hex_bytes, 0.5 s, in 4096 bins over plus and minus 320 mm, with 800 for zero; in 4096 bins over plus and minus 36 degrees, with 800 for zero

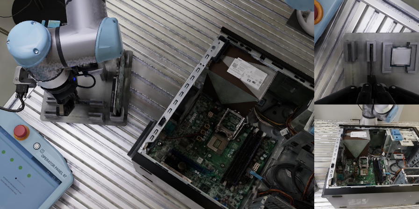R -204 917 302, 5 100 -1, 8 0 100, 3. Camera 951, 0 95 30, 100 0 0

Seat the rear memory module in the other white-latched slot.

7F7803756800800800FFF
